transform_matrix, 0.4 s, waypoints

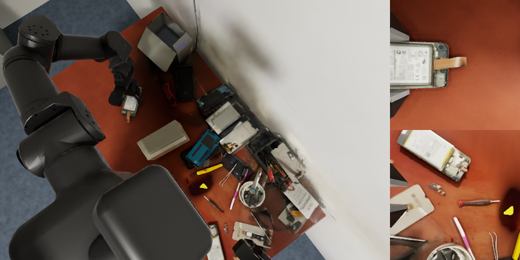R 168 -308 128, -4 28 -96, 99 16 0, 23. L 133 444 15, -27 -24 -93, -66 75 0, 64. Camera 187 28 1048, 10 13 -99, 81 -59 0
right matrix: -0.155 0.987 -0.040 0.168 0.948 0.160 0.276 -0.308 0.279 0.005 -0.960 0.128; gripper: 0.023
left matrix: -0.697 -0.665 -0.270 0.133 -0.620 0.747 -0.242 0.444 0.362 -0.001 -0.932 0.015; gripper: 0.064

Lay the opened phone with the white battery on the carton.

right matrix: -0.154 0.987 -0.040 0.168 0.948 0.159 0.276 -0.308 0.279 0.005 -0.960 0.128; gripper: 0.025
left matrix: -0.697 -0.665 -0.270 0.134 -0.620 0.747 -0.241 0.444 0.361 -0.001 -0.932 0.051; gripper: 0.052
